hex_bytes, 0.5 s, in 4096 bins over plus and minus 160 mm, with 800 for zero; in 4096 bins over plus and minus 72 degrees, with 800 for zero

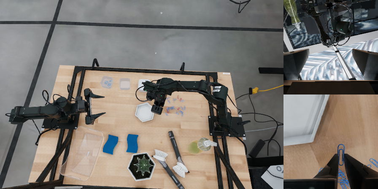R 130 997 367, 1 100 0, 35 0 94, 7. L -188 850 299, 99 -3 12, -12 -17 98, 80. Camera 1052, 2 92 39, 100 -2 0

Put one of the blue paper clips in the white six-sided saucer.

A0E4F595D7F47F49FBFFF800800800800800800000
